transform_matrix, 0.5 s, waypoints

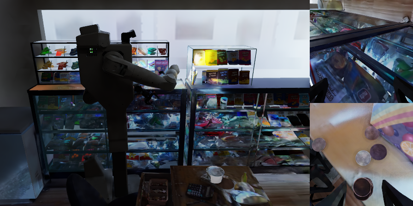R 437 322 29, -43 38 -82, 74 66 -9, 47. L 352 248 -100, 75 1 -66, -66 1 -75, 89. Camera 62 -1807 640, 13 93 -34, 99 -14 0
right matrix: -0.512 0.743 -0.431 0.437 0.646 0.664 0.377 0.322 0.566 -0.086 -0.820 0.029; gripper: 0.047
left matrix: -0.001 -0.657 0.754 0.352 -1.000 0.009 0.006 0.248 -0.011 -0.754 -0.657 -0.100; gripper: 0.089

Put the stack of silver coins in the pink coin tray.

right matrix: -0.509 0.742 -0.437 0.437 0.647 0.664 0.373 0.324 0.567 -0.093 -0.818 0.024
left matrix: -0.001 -0.657 0.754 0.351 -1.000 0.009 0.006 0.250 -0.011 -0.754 -0.657 -0.100
